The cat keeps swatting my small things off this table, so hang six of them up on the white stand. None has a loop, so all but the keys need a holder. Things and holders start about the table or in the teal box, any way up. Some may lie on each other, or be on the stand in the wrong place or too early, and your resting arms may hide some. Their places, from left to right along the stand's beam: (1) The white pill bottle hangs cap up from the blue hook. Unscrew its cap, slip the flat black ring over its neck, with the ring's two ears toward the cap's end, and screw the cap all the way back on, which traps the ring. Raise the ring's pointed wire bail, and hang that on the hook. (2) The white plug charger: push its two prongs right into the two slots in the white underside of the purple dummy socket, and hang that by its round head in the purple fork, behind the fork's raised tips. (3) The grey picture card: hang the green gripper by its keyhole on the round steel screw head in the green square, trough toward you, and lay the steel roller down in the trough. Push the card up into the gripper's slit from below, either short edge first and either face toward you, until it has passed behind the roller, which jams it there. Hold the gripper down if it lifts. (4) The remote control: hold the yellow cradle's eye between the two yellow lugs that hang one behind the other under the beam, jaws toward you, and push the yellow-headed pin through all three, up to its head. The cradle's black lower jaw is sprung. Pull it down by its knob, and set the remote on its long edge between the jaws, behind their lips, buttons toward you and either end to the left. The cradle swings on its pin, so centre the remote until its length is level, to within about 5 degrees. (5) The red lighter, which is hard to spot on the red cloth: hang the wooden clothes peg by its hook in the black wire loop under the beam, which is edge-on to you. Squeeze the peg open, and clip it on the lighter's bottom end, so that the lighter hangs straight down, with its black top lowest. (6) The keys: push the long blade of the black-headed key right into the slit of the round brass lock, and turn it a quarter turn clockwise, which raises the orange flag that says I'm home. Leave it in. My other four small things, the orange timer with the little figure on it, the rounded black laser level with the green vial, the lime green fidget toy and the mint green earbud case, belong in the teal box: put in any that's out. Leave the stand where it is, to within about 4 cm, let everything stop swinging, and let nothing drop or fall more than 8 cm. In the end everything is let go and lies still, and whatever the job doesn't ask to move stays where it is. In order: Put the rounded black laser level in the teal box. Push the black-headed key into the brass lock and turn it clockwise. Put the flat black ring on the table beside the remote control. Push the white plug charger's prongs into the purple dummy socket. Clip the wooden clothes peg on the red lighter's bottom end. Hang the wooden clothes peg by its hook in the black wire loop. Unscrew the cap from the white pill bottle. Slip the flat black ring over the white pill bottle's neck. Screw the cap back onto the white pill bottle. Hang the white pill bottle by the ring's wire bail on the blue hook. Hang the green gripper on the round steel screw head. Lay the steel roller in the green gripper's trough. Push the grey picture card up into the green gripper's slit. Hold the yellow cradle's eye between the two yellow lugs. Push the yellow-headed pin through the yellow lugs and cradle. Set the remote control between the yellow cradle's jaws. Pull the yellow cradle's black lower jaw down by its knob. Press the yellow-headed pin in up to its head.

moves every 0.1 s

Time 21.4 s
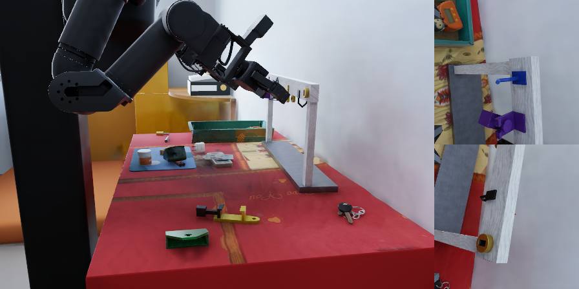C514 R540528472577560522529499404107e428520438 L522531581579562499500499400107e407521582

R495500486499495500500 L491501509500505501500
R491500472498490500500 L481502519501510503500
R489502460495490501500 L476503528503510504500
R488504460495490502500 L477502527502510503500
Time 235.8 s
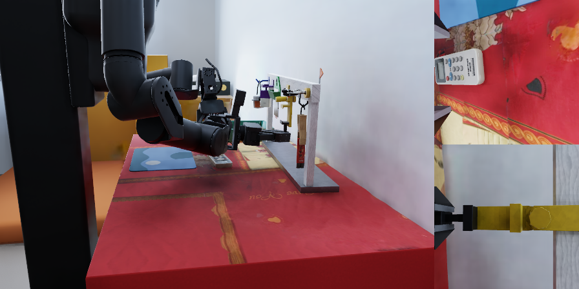C514 R552559512599509507507500400014e458523440 L499569543515586452598495521077e410520590

L496505503500498503500
L496504501499498503500
L495505503499498504500e504498511
L496504502499498504500e506497514
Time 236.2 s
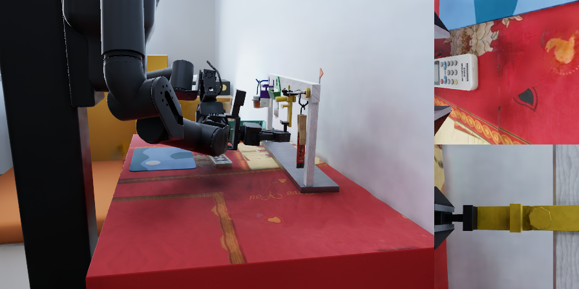C514 R552559512599509507507500400014e458523440 L497571544512586451597500524077e411520593

L498502502
hold
hold
hold
L501509494501501500500
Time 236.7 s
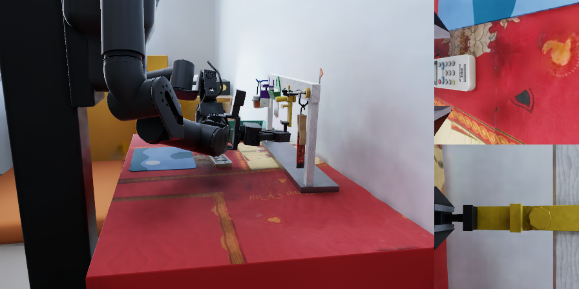C514 R552559512599509507507500400014e458523440 L497571544512586451597500525077e412519595

L502515490
L502513490
L502511493500501499500e506500504
L502510494e507500506
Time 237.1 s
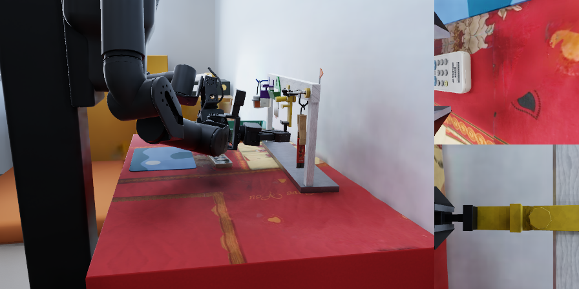C514 R552559512599509507507500400014e458523440 L498576541512586451597500524077e414520594

L501510496
L501508495
L501506496
L501505496
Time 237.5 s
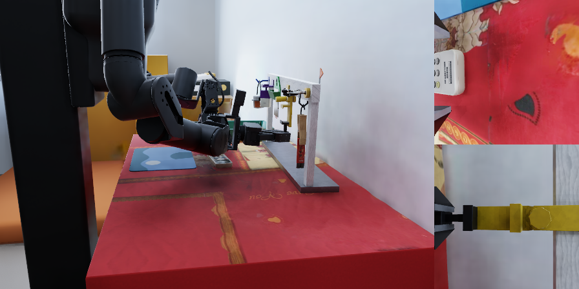C514 R552559512599509507507500400014e458523440 L498579540512587452597500523077e415521594

L501505496
L501505496e505500502
L501505497e505500503
L500503499500501500460
